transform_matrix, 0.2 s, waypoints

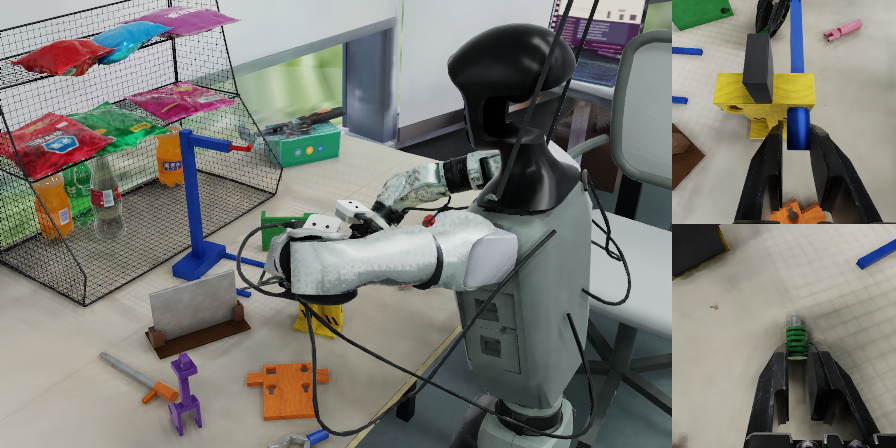R 329 -104 11, 30 68 -67, 91 -41 0, 15. L 247 68 94, 15 -68 -72, -98 -21 0, 17. Camera -261 819 710, 48 -73 -49, -84 -55 0
right matrix: 0.278 0.912 0.303 0.329 0.607 -0.411 0.680 -0.104 0.745 -0.005 -0.668 0.011; gripper: 0.015
left matrix: 0.151 -0.978 0.146 0.247 -0.706 -0.210 -0.677 0.068 0.692 -0.001 -0.722 0.094; gripper: 0.017

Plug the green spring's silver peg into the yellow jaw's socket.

right matrix: 0.277 0.912 0.304 0.329 0.607 -0.411 0.680 -0.103 0.745 -0.004 -0.667 0.011; gripper: 0.000
left matrix: 0.151 -0.978 0.147 0.247 -0.706 -0.210 -0.677 0.069 0.692 -0.002 -0.722 0.094; gripper: 0.000
